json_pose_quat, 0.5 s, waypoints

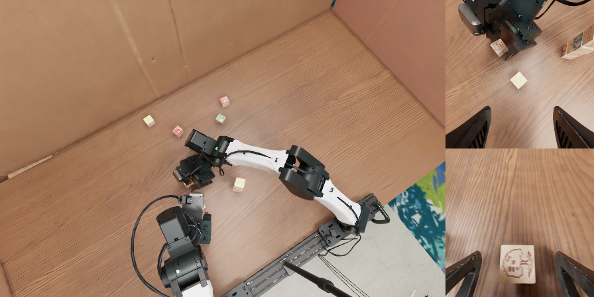R 410 136 26, -5 70 -71, 100 7 -1, 72. L 277 170 182, 40 -29 -87, -57 -82 1, 57. Camera 199 127 958, 26 -16 -95, -53 -85 0
{"right": {"position": [0.410, 0.136, 0.026], "rotation": [0.279, -0.633, -0.676, -0.255], "gripper": 0.072}, "left": {"position": [0.277, 0.170, 0.182], "rotation": [0.081, 0.923, -0.289, 0.241], "gripper": 0.057}}

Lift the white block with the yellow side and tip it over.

{"right": {"position": [0.409, 0.136, 0.025], "rotation": [0.277, -0.635, -0.675, -0.253], "gripper": 0.068}, "left": {"gripper": 0.056}}
